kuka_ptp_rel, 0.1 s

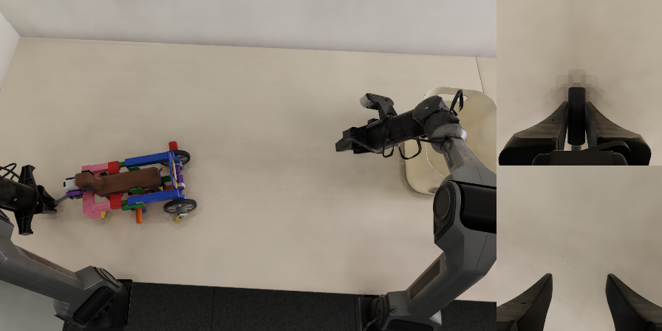R joints -8 112 -73 38 60 -37, 373 -226 91, 7 51 -86, 17 -85 -49, 52. L joints 49 110 -57 -13 52 -43, 201 496 27, 4 -22 -97, 97 25 -2, 16. Camera -3 0 878, 37 2 -93, 6 -100 0

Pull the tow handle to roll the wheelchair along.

R: GRIP(51.0)
L: PTP_REL {A1 0.07, A2 -0.04, A3 0.11, A4 -0.01, A5 -0.03, A6 0.07}
L: GRIP(12.8)
